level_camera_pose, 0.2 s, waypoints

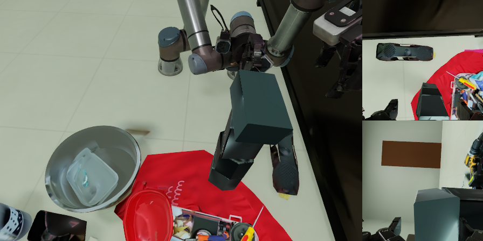R 177 346 379, -10 -3 -99, -4 100 -2, 87. L 293 280 306, 0 100 0, -15 0 -99, 87. Camera 781, 0 80 59, 100 0 0
R544586345490497401496600498087 L573570327500600500485500401087

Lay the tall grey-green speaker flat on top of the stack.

R545587348490497400496600498088 L573570327500600500485500401088
